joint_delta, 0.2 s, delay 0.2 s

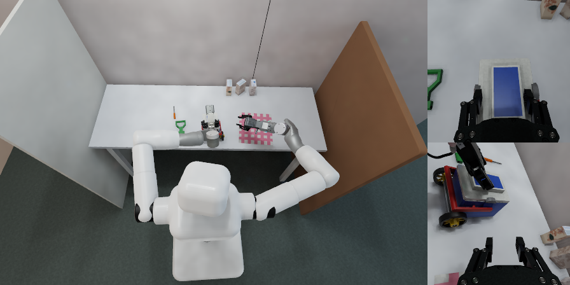R joints 98 69 -119 -87 48 -22 29, 527 -200 148, 49 76 -43, 81 -22 54, 34. L joints -94 8 107 -91 -132 -10 75, 546 -31 122, 80 5 -60, 6 -100 0, 61. Camera -180 -25 1245, 46 -2 -89, -3 -100 1

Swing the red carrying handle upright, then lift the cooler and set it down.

R519548494355376580355483 L469634529380557509434501
